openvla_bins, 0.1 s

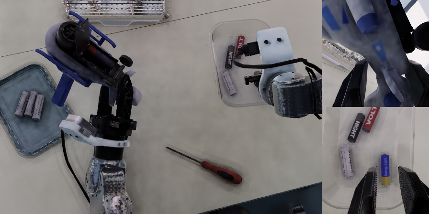R 192 -57 698, 3 -26 97, 98 -19 -8, 24. L -73 -44 637, 11 -99 -1, 67 8 -74, 40. Camera 700, 0 -33 -94

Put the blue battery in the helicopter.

128 128 128 128 128 128 78 128 128 128 128 128 128 0
